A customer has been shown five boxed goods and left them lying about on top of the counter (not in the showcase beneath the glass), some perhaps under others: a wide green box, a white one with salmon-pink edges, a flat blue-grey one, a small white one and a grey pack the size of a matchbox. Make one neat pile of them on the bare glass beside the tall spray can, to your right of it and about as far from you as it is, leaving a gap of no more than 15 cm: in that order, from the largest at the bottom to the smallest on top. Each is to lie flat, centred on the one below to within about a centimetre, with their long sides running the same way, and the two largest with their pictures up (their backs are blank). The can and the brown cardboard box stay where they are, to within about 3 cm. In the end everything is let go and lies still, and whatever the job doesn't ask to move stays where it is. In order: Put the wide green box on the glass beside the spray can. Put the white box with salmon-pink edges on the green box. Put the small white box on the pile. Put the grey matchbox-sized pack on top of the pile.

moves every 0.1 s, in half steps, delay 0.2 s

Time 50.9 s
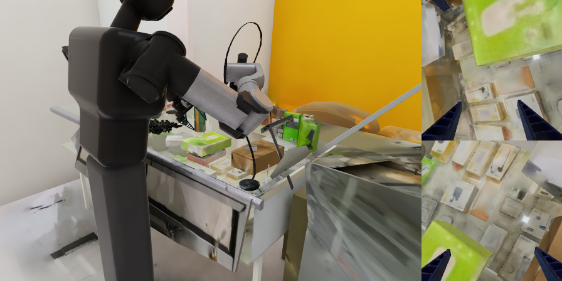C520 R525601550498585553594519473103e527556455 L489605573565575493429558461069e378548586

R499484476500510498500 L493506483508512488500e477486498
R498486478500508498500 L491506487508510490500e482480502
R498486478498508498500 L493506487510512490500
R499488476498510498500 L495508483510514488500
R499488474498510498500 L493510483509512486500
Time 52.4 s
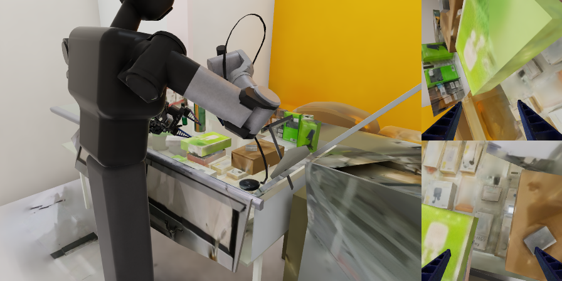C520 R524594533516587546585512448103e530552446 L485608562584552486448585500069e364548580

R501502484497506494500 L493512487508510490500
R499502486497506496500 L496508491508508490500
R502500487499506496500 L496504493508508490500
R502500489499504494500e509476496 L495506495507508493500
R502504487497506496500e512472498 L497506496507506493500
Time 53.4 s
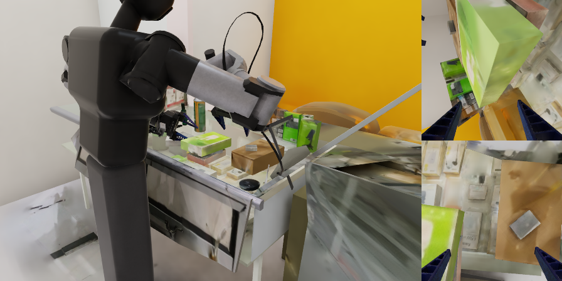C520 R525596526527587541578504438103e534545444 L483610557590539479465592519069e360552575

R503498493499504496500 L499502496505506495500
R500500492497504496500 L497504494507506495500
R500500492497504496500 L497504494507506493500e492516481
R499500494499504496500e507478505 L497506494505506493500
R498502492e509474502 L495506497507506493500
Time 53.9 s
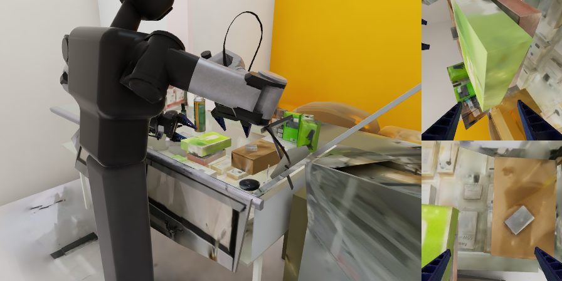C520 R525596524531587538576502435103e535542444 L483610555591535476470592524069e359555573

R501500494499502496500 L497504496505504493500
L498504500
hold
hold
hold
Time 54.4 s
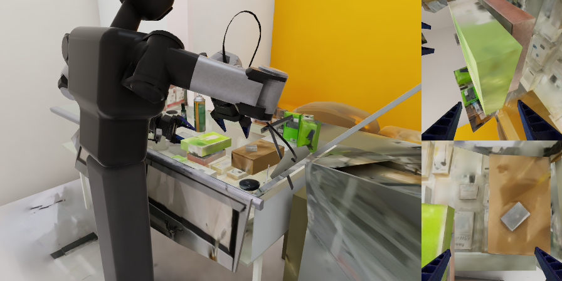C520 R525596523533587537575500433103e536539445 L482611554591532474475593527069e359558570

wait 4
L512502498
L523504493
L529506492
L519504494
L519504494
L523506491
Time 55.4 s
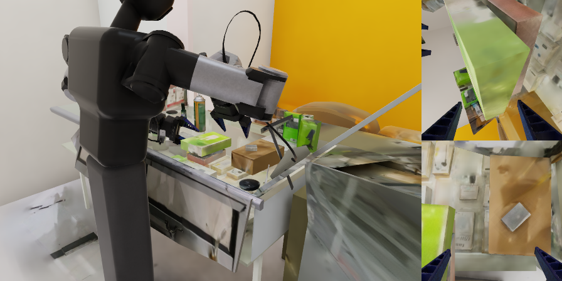C520 R524596523533587537575500434103e536539445 L487612553591532475475593527069e362560571

L527504491
L519504494
L521504494
L525506491
L521502492
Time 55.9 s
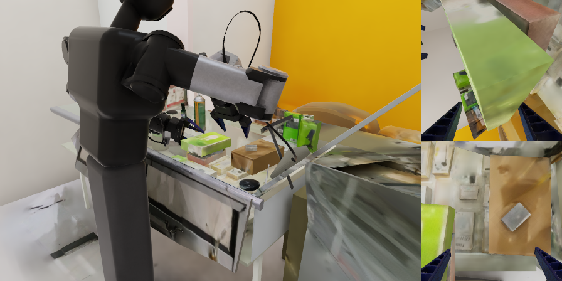C520 R524596523533587537575500434103e536539445 L492613552591532475475593527069e366562572

L507490496500502502491
L500478500500502502491
L502468498500502500484
L503468495500500498488
L503470493500500500485
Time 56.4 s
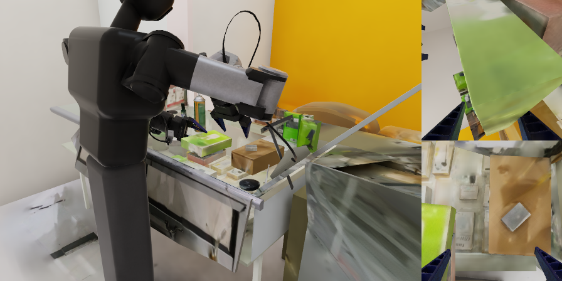C520 R524596523533587537575500434103e536539445 L495610551591533474474593528056e369561574

L503474495500500500490
L503484495500502500460
L501494496498500500460
L502498498498500500466
L502498498498500500466
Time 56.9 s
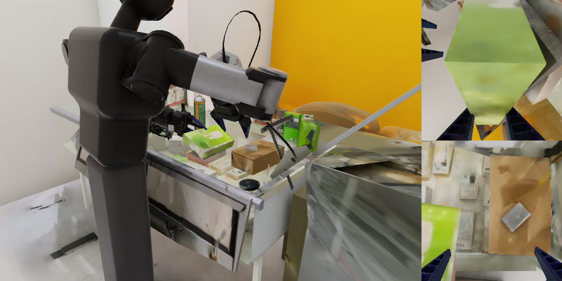C520 R524596523533587537575500434103e536539445 L495605550591533474475593528036e369558577

L502498498500500500466
L500470498
L500442498
L502454498
L502482498
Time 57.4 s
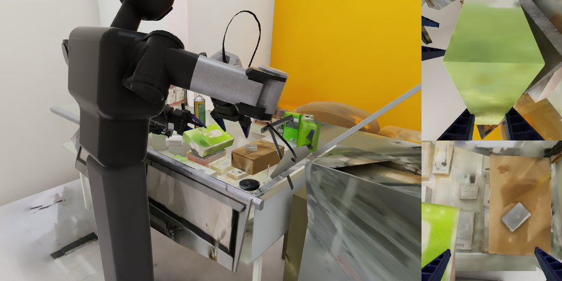C520 R524596523533587537575500434103e536539445 L495602550591533475474592528035e369557578

hold
hold
L506498511498494500490
L511498522498490500490
L513498526498488500490
L514500528498486500490
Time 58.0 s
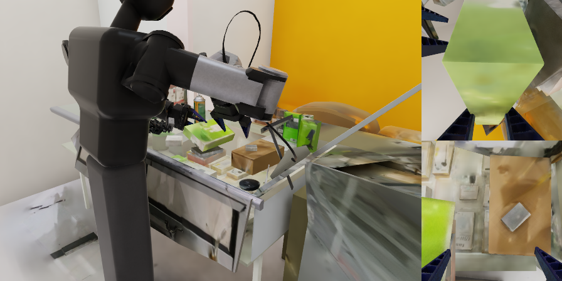C520 R524596523533587537575500434103e536539445 L496598552591533476474593527035e369554580

L514500528498488500490
L510500518500492502490
L510500520500490502490
L512498520498490500490
L513498526498488500490
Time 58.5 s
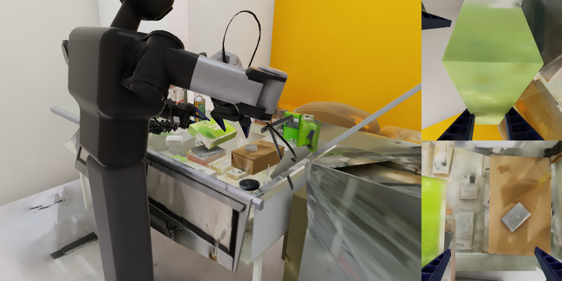C520 R524596523533587537575500434103e536539445 L499598559593534486469592523035e370556579

L514500530500488500490
L516498528498488500490
L510498520498490500490
L510500520500492500490
L511504524500492500490
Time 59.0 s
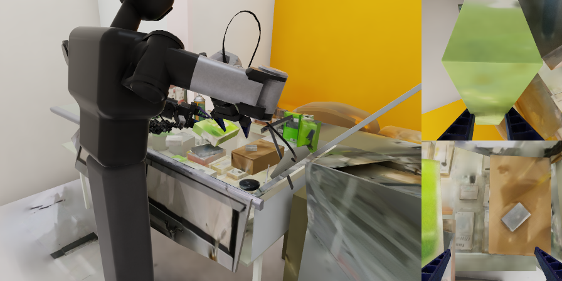C520 R524596523533587537575500434103e536539445 L502598565594535495467592519035e372559578

L512504528500490500490
L512504528500490500490
L512504528498490500490
L511502524498492500490
L511504524500494500490
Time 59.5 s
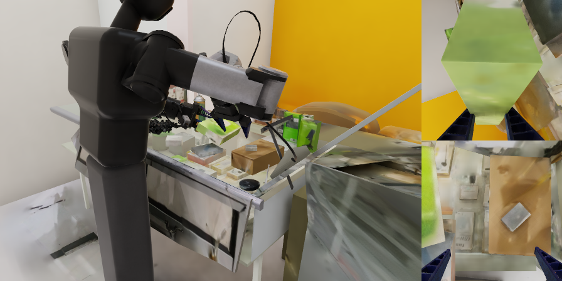C520 R524596523533587537575500434103e536539445 L504600570594535502465592516035e374561577

L509508527500494500490
L510510529500494500490
L511510526500494500490
L511510526500494498490
L510510529500494498490
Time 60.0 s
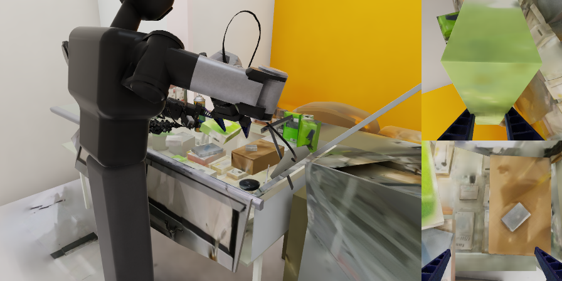C520 R524596523533587537575500434103e536539445 L506602576593536507464592513035e376563576

L506508521
L506508519500496500490
L508510521
L507514527500496500490
L508512529500494500490
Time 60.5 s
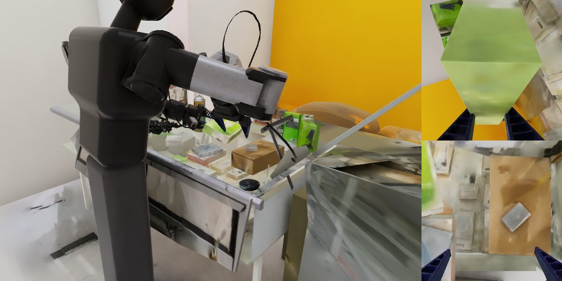C520 R524596523533587537575500434103e536539445 L508605582593535510464592511035e378565575

L509510527
L509512525498496498490
L509512523
L507516517500496500490
L505520517
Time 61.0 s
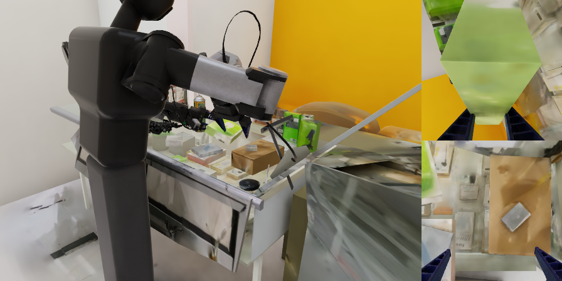C520 R524596523533587537575500434103e536539445 L510609588593535513464593509035e380567574

L505524513
L502518512
L501516506
L500514502
L500510502500498500514
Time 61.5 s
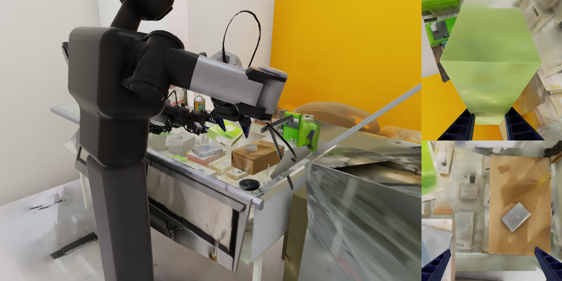C520 R524596523533587537575500434103e536539445 L511613591593535514463593509035e382569573

L498506502500498500507
L498504502500500500505
hold
hold
hold
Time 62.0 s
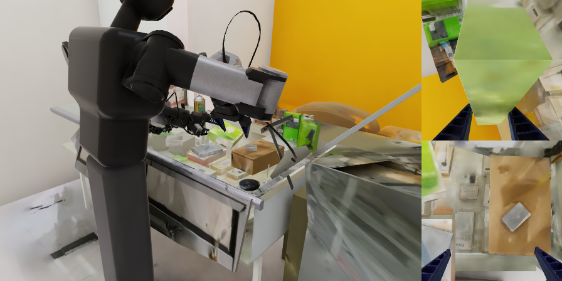C520 R524596523533587537575500434103e536539445 L511615591593535514464593508042e383570572

hold
L502502502504500507515
L504502499507500515515
L509498494509502517524
L510500490507502517517
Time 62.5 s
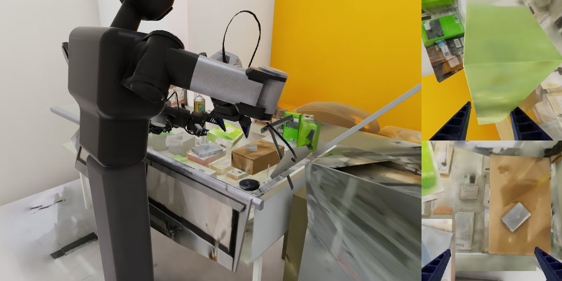C520 R524596523533587537575500434103e536539445 L511615592591538516460591509051e384569574

L511500492507502517524
L512498489507502517516
L513498491507502517522
L512498489509502517515
L507504493509502517508
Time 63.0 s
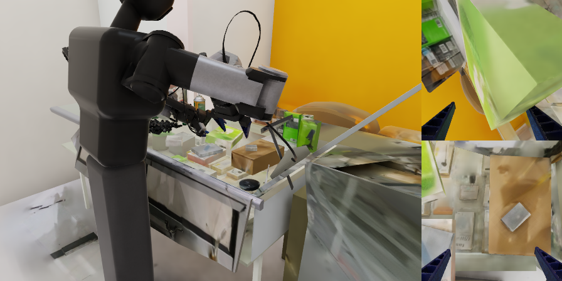C520 R524596523533587537575500434103e536539445 L513616591583553519445582516092e391560582

L505510493507502517500
L494506499504500509500e516472517
L485500505e495474515
L473502509
L473500505
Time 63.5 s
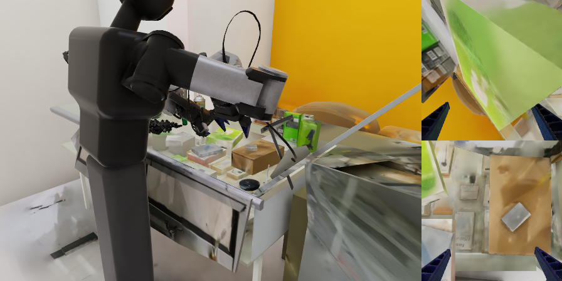C520 R524596523533587537575500434103e536539445 L513617591577560522436575520100e397555585

L478502504
L481486506
L475474507
L473446509
L477424507
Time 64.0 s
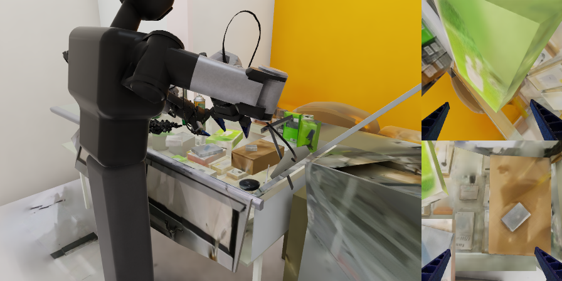C520 R524596523533587537575500434103e536539445 L506614594577560522436574520100e392550588

L493442504
L499480496
L499502494
L497504496
L498504498
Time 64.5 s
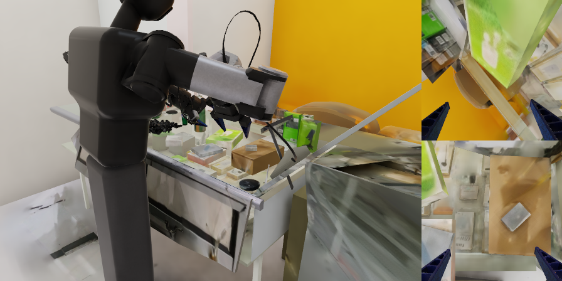C520 R524596523533587537575500434103e536539445 L503604595577560522437575520100e387543590

L498504498
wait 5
L499502496496500499500e498504498
L496508489487494498500e495514495
L492514479475486499500e492526489
L489518465463478497500e486540482
L482522461452472495500e479550474
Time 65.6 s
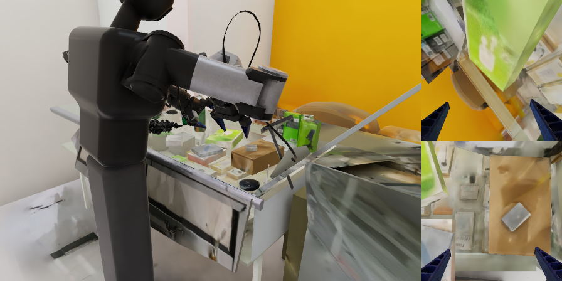C520 R524596523533587537575500434103e536539445 L502607593576562520436576510100e385546588

L473524458444466497500e469558465
L462526461438462498500e461560457
L454522464434458497500e453560448
L442522473433454499500e445558439
L435516478433452499500e442552432
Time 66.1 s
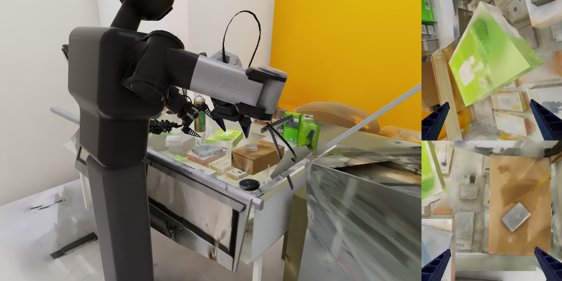C520 R524596523533587537575500434103e536539445 L494614582573568509444567451100e377559579

L426512486436452498500e439542426
L421510491441452499500e438534423
L418508496447454500500e442524422
L418504500453460501500e447516427
L423502503462464501500e452508434
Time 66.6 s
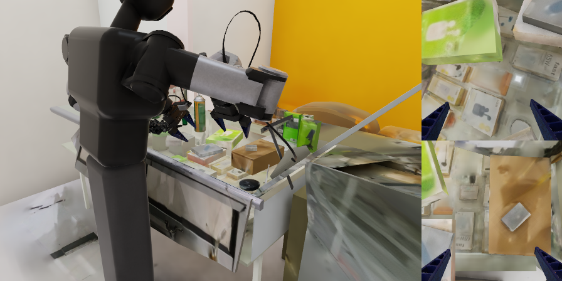C520 R524596523533587537575500434103e536539445 L477617578571570501472529409100e364569563

L434498507469468500500e462502442
L450498504478478500500e471500457
L468498504488486500500e485500474
L488498502496494501500e494500489
hold
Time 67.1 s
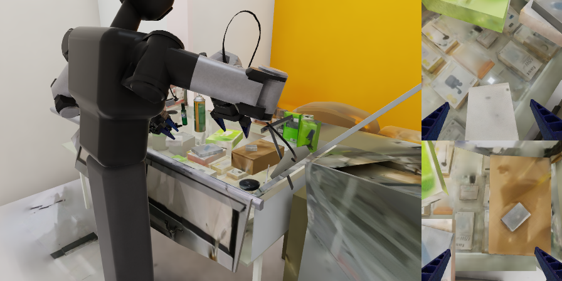C520 R524596523533587537575500434103e536539445 L460617578571571499498500400100e354570549

hold
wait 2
R495504505500502502500e499500506
R477514517501506506500e497502527
R456526533500510510500e494502554
R438536547498512513500e489500578
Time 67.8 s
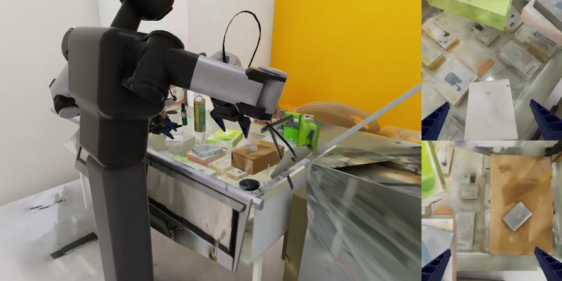C520 R523597524533587537574501433103e535539448 L459617578570571499499500400100e354570548

R427542551496514511500e480496596
R424546548495516505500e472490605
R428546541496516499500e464484605
R443544534496516493500e457478600
R461538528498516488500e454476589
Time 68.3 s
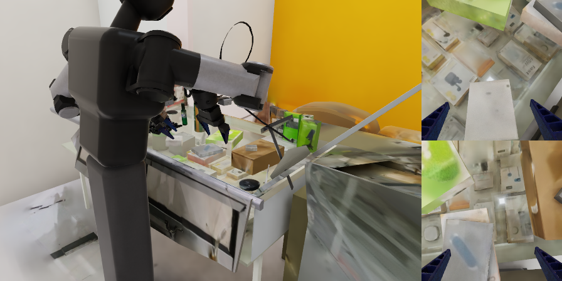C520 R503608536530590531562506422103e529538470 L459617578570571499499500400100e354571548

R476530523499514486500e455476574
R487520517500510488500e464480554
R496512509500506492500e478486531
R501504504e492494510
hold
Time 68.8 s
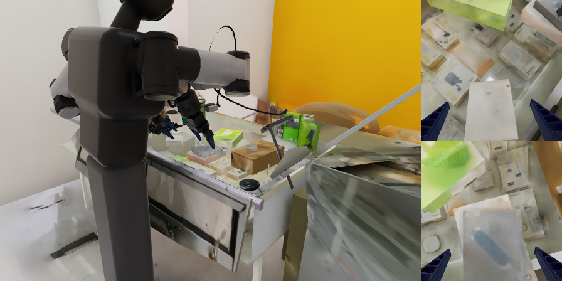C520 R497615541542587527553500415103e520534487 L459617578570571499499500400100e354571548

hold
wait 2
R502514500
R504524497500498500500
R501528496
R502520498
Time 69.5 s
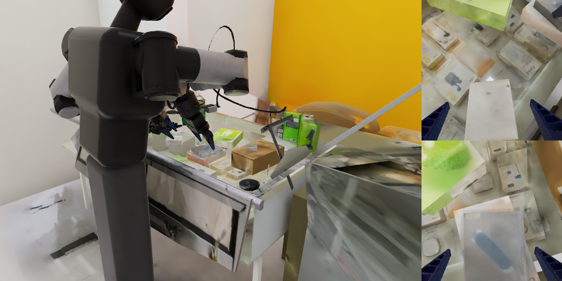C520 R497617542542587527554500416103e519534489 L459617578570571499499500400100e354571548

R502516498
R500514498e499496504
R500510498500500500460e497494505
R500502502500500500460
R500500500500500500460
